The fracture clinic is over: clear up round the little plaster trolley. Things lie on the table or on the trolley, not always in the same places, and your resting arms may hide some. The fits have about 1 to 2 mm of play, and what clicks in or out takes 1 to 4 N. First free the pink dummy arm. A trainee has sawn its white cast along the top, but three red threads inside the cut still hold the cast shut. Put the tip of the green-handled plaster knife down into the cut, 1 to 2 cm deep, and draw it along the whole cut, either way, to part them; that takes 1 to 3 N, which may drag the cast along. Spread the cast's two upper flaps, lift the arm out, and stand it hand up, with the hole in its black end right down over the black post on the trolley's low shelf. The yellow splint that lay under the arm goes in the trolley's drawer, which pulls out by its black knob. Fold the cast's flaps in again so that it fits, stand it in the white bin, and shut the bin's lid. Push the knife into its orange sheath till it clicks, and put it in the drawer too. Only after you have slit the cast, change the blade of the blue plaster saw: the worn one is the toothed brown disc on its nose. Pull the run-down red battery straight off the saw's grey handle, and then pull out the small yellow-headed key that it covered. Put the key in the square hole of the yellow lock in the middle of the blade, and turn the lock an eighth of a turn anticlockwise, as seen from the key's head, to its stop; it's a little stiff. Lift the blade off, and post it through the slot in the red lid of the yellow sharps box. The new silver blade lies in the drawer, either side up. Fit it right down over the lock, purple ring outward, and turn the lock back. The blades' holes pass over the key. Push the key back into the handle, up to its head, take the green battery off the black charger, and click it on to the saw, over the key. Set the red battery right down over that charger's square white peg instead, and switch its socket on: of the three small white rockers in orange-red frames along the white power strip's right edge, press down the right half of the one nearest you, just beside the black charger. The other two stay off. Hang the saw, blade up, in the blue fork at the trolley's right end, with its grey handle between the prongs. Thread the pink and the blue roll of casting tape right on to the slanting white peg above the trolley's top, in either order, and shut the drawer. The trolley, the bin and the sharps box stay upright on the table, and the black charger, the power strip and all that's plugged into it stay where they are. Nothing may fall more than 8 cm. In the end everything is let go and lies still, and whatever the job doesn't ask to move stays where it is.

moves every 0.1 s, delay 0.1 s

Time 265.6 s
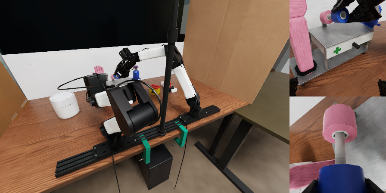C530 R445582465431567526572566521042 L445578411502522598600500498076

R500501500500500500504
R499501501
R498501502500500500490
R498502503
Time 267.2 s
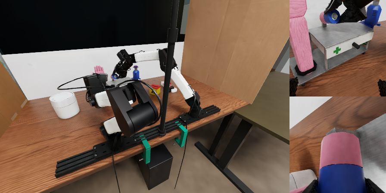C530 R439586473431568526572566521042 L445578411502522598600500498076

R500501501500500500504
hold
R500501501501501500540
R500501501501501500540
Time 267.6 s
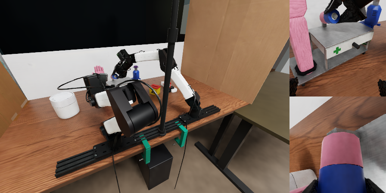C530 R439586473431568526572566521051 L445578411502522598600500498076

R500501501500501500525
R501502500
R501502500
R501502500
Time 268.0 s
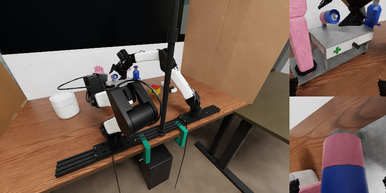C530 R439585473430567526572566521084 L445578411502522598600500498076

R501502500
R501502500
R506496497
R512491494
R519484491
R523469490
R532454489507498504500
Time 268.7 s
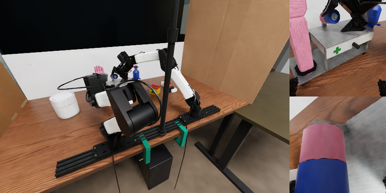C530 R442589471433571524575564519084 L445578411502522598600500498076

R541453488512495505500
R553462485522490504500
R561473483530485502500
R566483480536483499500
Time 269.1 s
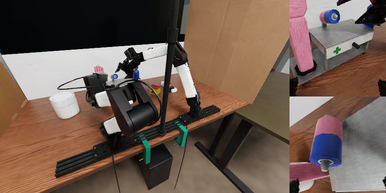C530 R455580468428563530570565531084 L445578411502522598600500498076

R566488479539482496500
R565491478541483494500
R564491479542484494500
R564492479543486492500
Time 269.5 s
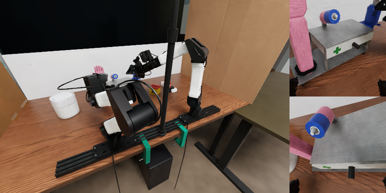C530 R476578462422549540562547563084 L445578411502522598600500498076

R563493479543487491500
R551494482537489491500
R540495485531491492500
R522497488520493494500
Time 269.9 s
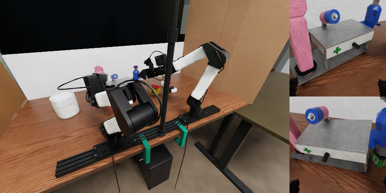C530 R496576457421535550557514581084 L445578411502522598600500498076

R510499491511494496500
R503497494505496499500
R502497494503497500500
R502498494502497501500
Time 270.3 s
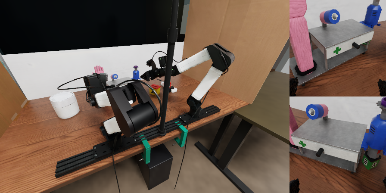C530 R499576456420533551554501584084 L445578411502522598600500498076

R502498494502497501500
R501498496
R500497497
R500498499
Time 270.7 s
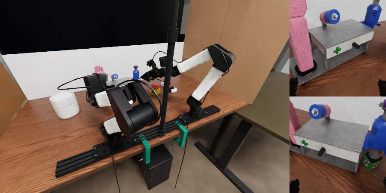C530 R500575455419532549552500585084 L445578411502522598600500498076

hold
hold
hold
hold
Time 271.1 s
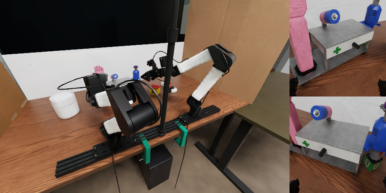C530 R500575455419531549551500586084 L445578411502522598600500498076

hold
hold
hold
hold
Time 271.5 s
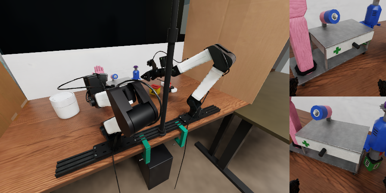C530 R500575455419531549552500586084 L445578411502522598600500498076

hold
hold
hold
hold
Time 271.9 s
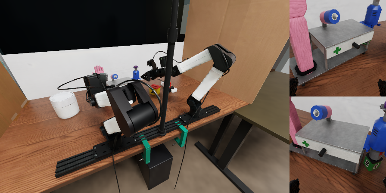C530 R500575455419531549552500586084 L445578411502522598600500498076

hold
hold
hold
hold
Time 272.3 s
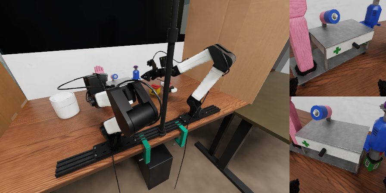C530 R500575455419531549552500586084 L445578411502522598600500498076

done
